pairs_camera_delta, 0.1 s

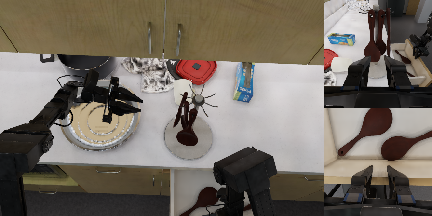R 200 412 998, -1 29 96, 100 4 0, 29. L -76 -9 882, 97 18 16, -9 87 -48, 29. Camera 1021, 2 -47 -88

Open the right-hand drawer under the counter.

R: position x=-1 y=-15 z=+0 rotation rx=-0.1 ry=-0.3 rz=-0.6 grip=+8 | L: position x=+0 y=+0 z=+0 rotation rx=+0.0 ry=+0.1 rz=+0.0 grip=-1
